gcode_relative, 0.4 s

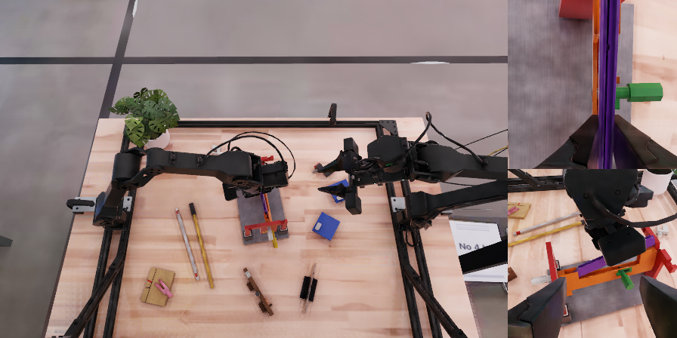R 26 -152 281, 7 85 -53, 100 -9 0, 45. L 73 3 116, 27 -20 -94, 17 -95 25, 8. Camera -303 8 1029, 43 1 -90, 1 -100 -1

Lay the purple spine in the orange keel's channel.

T2 G91 G1 X-3.4 Y-1.4 Z-3.3 A0.0 B0.0 C0.0 S0.0
